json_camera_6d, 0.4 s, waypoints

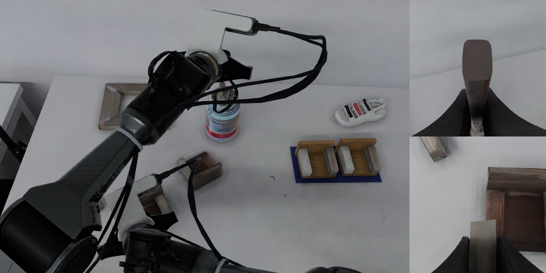R -135 179 706, -26 7 96, 88 -39 27, 16. L 28 -142 691, 27 -30 91, 95 23 -20, 7. Camera 762, 0 -56 -83
{"right": {"position": [-0.135, 0.179, 0.706], "rotation": [-0.395, -0.918, -0.038, 0.881, -0.391, 0.268], "gripper": 0.016}, "left": {"position": [0.028, -0.142, 0.691], "rotation": [0.147, -0.925, -0.352, 0.952, 0.229, -0.204], "gripper": 0.007}}

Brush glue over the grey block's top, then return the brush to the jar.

{"right": {"position": [-0.135, 0.175, 0.738], "rotation": [-0.378, -0.925, -0.044, 0.888, -0.375, 0.265], "gripper": 0.000}, "left": {"position": [0.028, -0.123, 0.730], "rotation": [0.140, -0.908, -0.395, 0.953, 0.231, -0.194], "gripper": 0.001}}
